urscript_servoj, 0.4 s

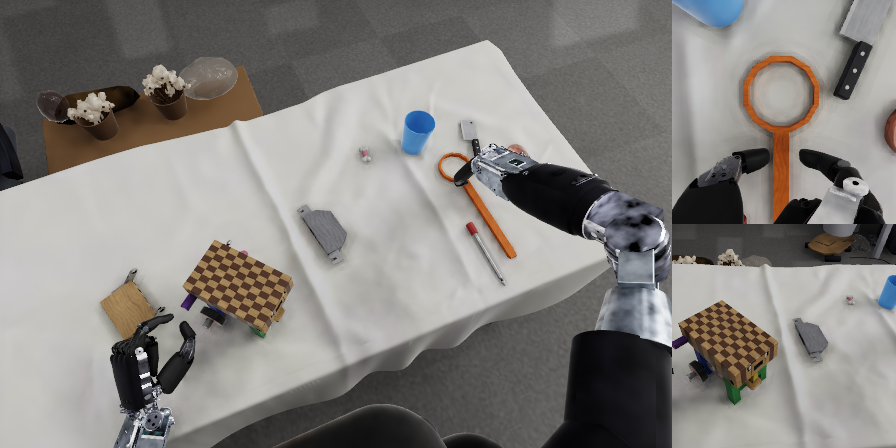R joints -70 -60 93 -54 -110 50 -39, 453 -453 26, 19 1 -98, 0 -100 -1, 25, tips 27 18 143, 16 65 141, 2 26 75, -14 30 76, -32 34 79. L joints -6 32 -22 -102 -25 -3 31, 373 151 96, 68 -74 1, 50 48 72, 16, tips -16 28 139, -5 69 135, 6 33 70, 22 35 69, 39 39 69. Camera 125 -7 764, 41 -18 -89, -39 -92 1
servoj([-1.2299, -1.0416, 1.6225, -0.9354, -1.9143, 0.8652, -0.6808]) # right
rq_move(190) # right
set_thumb([0.027, 0.018, 0.143]) # right
set_index([0.016, 0.065, 0.141]) # right
set_middle([0.002, 0.026, 0.075]) # right
set_ring([-0.014, 0.030, 0.076]) # right
set_little([-0.032, 0.034, 0.079]) # right
servoj([-0.1097, 0.5627, -0.3779, -1.7722, -0.4277, -0.0518, 0.5343]) # left
rq_move(215) # left
set_thumb([-0.016, 0.028, 0.139]) # left
set_index([-0.005, 0.069, 0.135]) # left
set_middle([0.006, 0.033, 0.070]) # left
set_ring([0.022, 0.035, 0.069]) # left
set_little([0.039, 0.039, 0.069]) # left

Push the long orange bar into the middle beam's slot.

servoj([-1.2775, -0.9994, 1.7926, -0.8982, -1.9951, 0.7881, -0.6325]) # right
rq_move(171) # right
rq_move(198) # left
set_thumb([-0.016, 0.029, 0.139]) # left
